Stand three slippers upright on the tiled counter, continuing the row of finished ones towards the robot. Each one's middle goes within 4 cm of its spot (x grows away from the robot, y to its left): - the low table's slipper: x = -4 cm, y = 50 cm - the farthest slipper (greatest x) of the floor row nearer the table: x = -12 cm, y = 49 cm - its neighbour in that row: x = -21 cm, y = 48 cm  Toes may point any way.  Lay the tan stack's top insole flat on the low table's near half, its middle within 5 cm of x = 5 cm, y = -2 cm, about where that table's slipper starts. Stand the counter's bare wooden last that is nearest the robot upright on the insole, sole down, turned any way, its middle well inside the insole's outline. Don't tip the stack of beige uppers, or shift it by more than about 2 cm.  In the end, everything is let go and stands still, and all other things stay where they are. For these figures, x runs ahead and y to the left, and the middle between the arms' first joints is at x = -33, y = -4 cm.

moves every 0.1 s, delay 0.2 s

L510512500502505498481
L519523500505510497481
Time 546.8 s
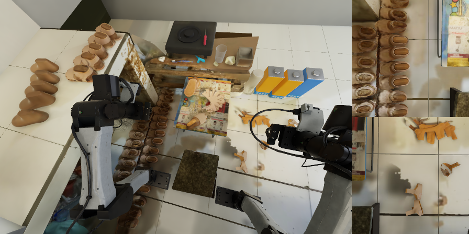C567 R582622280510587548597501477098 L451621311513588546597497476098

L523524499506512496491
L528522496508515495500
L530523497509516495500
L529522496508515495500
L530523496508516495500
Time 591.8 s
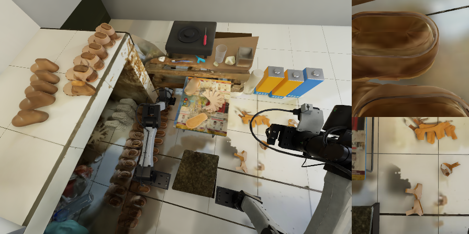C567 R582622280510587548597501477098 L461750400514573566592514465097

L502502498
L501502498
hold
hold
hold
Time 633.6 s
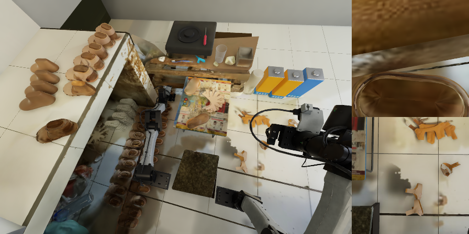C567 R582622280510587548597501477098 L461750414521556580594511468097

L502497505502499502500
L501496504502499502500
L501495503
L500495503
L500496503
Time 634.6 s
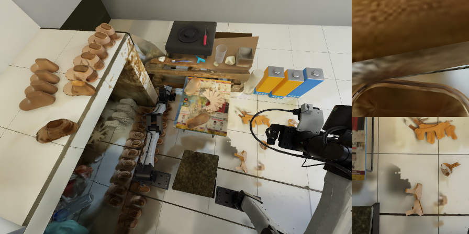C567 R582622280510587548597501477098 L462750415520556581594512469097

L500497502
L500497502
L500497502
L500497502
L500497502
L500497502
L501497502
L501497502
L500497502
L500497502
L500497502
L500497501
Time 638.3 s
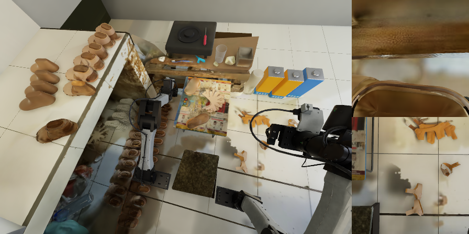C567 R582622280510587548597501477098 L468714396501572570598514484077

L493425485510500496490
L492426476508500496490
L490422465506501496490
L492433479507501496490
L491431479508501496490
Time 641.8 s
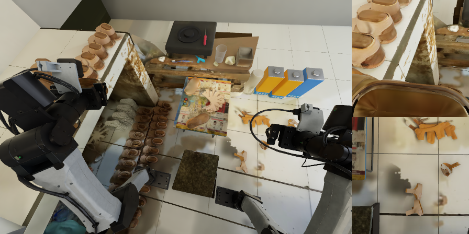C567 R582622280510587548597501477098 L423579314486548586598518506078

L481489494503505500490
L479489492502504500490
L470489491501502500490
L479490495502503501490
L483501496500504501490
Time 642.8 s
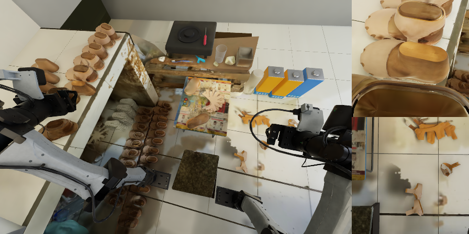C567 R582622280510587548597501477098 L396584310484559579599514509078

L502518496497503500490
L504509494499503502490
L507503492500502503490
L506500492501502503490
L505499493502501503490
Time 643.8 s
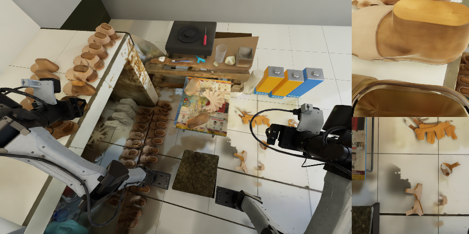C567 R582622280510587548597501477098 L394597311489567574599512503078

L504499494
L504499494
L504499494
L504499494
L504499494
L504499494
L504499494
L504499494
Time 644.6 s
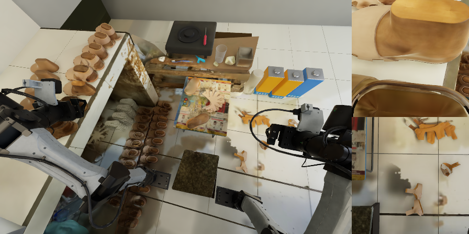C567 R582622280510587548597501477098 L394597310489566574599514502078

L504499495
L504499495
L504499495
L503499495
L503499495
L503499495
L503499496
L502499496
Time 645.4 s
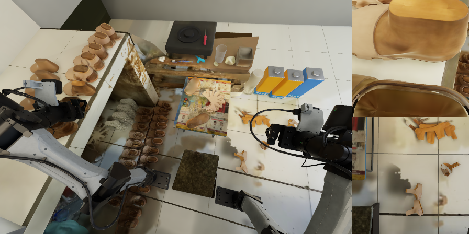C567 R582622280510587548597501477098 L395597310489566574599514502078

L502499496
L502499496
L502499496
L502499496
L502499497
L502499499
L502499499
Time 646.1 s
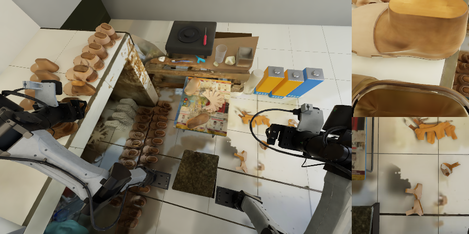C567 R582622280510587548597501477098 L395597309489566574599514503078

L502499499
L501499500500500499521
L500500500500500500521
L502487499505495497518
L504473498511490494500
L506461497516485493500
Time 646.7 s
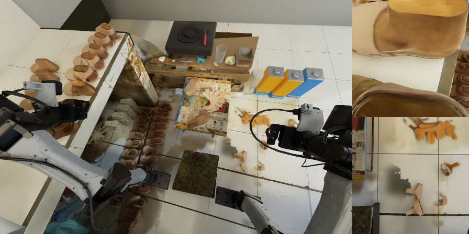C567 R582622280510587548597501477098 L395597309489566574599513503097

L509453496519483493500
L512458490517481494500
L513467487515478495500
L512479482511475498500
L510491480507474498500
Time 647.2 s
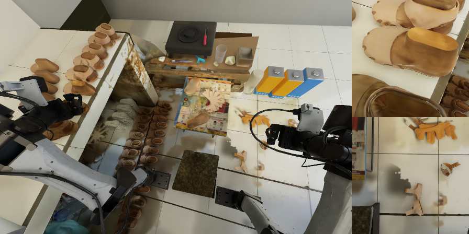C567 R582622280510587548597501477098 L397585307477553582597506524097

L505498478504472498500
L500499478504470499500
L498499477504468501500
L497497474504466502500
L491497479503473502500
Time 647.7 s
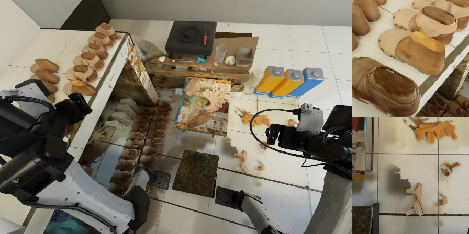C567 R582622280510587548597501477098 L406580300456545578588503548097

L488497478503473502500
L491500481502475502500
L496500483502477502500
L493498485502481502500
L492496486503482502500
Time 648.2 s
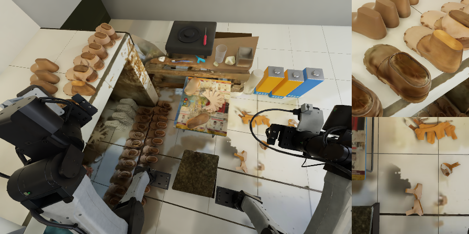C567 R582622280510587548597501477098 L408579293436541565572504569097

L495494487503484503500
L498493489504486503500
L497489488505485503500
L498488487506485503500
L498487490506486503500
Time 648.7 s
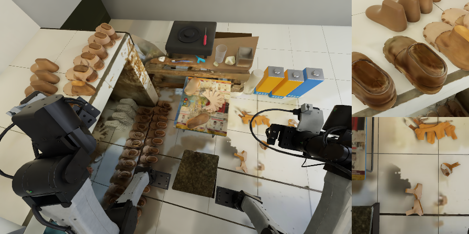C567 R582622280510587548597501477098 L408580288426540554561505579097

L497488495507489503500
L495488497507492503500
L496490498505495502500
L498493500503497502500
L498493501502497502500
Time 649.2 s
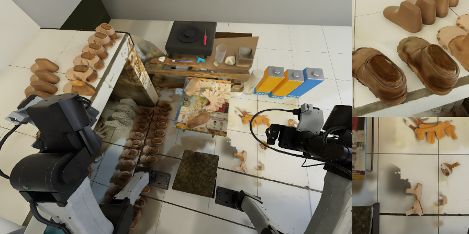C567 R582622280510587548597501477098 L408578286421538548553503585097

L498493501502498502500
L499493501502498502500
L499493501502498502500
L499493501502498502500
L499493501502498502500
L499494501
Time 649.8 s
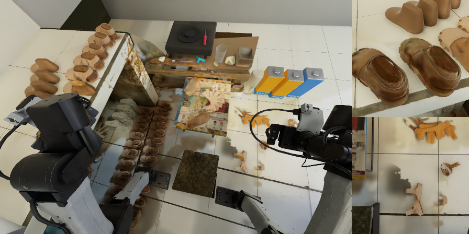C567 R582622280510587548597501477098 L408578286420537548552503585097

L499494501
L499494501
L499494502
L499494503
L499494502
L499494502
L499494502
L499494502
L499494502
L499494502
L500494501
L500495501
L500497501
hold
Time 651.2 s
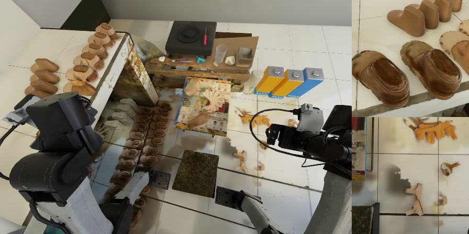C567 R582622280510587548597501477098 L408577286419535547551503586097

hold
hold
hold
hold
hold
hold
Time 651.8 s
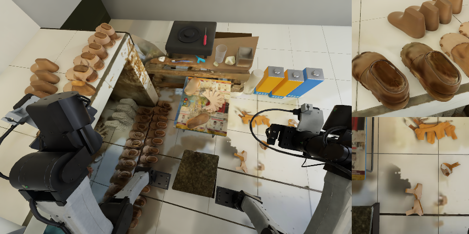C567 R582622280510587548597501477098 L408577286419535547551502586097

hold
hold
hold
hold
hold
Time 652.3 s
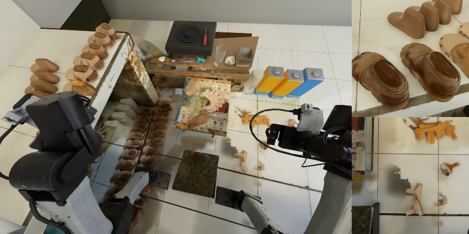C567 R582622280510587548597501477098 L408576286419535547551502586097

hold
hold
hold
hold
hold
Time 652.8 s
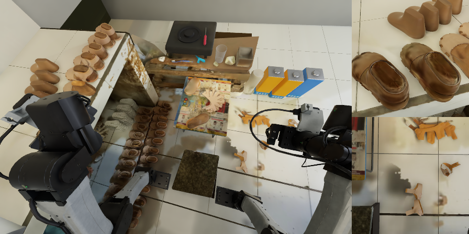C567 R582622280510587548597501477098 L408576286419535547551502586097

done
